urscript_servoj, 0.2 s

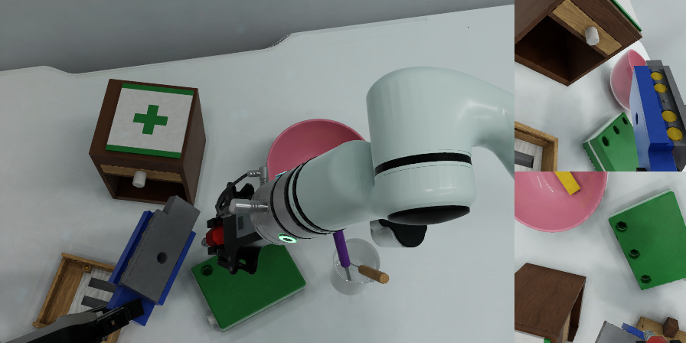R joints 59 87 -139 -107 57 63 -179, 320 1 187, 24 39 -89, -97 13 -20, 22. L joints -4 -88 130 68 37 47 -116, 278 116 119, 33 -83 -45, -33 -55 77, 19. Camera 96 1 806, 42 -8 -90, -18 -98 0
servoj([1.0348, 1.5127, -2.4217, -1.8593, 0.9882, 1.0997, -3.1230]) # right
rq_move(166) # right
servoj([-0.0702, -1.5284, 2.2687, 1.1842, 0.6492, 0.8276, -2.0274]) # left
rq_move(177) # left

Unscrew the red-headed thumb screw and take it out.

servoj([1.0391, 1.5792, -2.3489, -1.7315, 1.0532, 1.2010, -2.8629]) # right
rq_move(255) # right
rq_move(255) # left
